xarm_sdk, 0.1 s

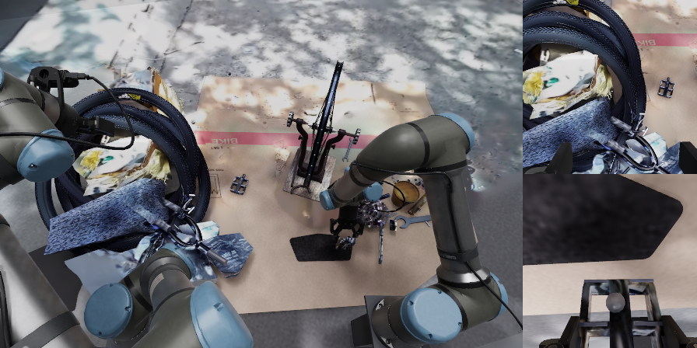R 339 -336 120, -67 3 -74, -3 -100 0, 69. L 373 441 766, 48 -1 -88, 0 -100 2, 88. Camera -101 22 1313, 55 0 -84, 1 -100 0
right.set_servo_cartesian([338.9, -335.8, 119.6, -179.6, 42.4, -1.7])
right.set_gripper_position(668)
left.set_servo_cartesian([372.5, 440.7, 766.2, 178.9, -28.9, 0.7])
left.set_gripper_position(850)

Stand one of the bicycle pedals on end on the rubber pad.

right.set_servo_cartesian([333.4, -333.3, 89.9, -181.2, 43.5, -2.6])
right.set_gripper_position(278)
